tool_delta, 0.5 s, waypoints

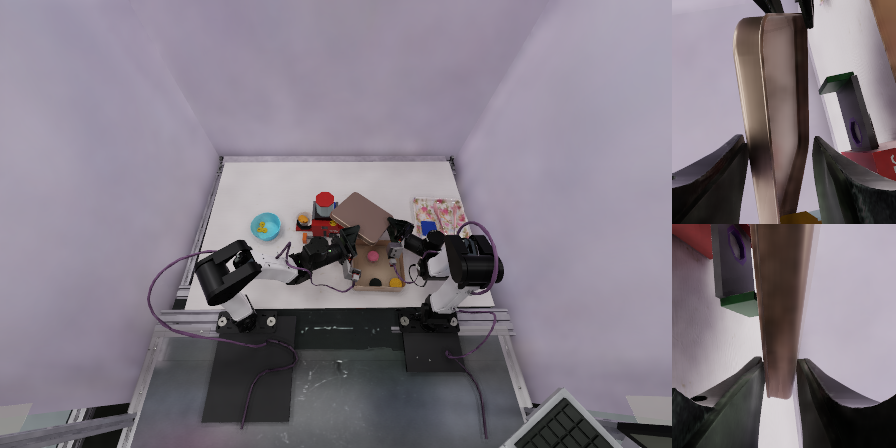R 202 829 493, -81 8 58, 13 -94 31, 20. L 72 787 428, 86 19 47, -21 98 0, 47. Camera 945, 1 86 51, 100 -1 0

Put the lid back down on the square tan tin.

R500500500500500500495 L492498493487463494499
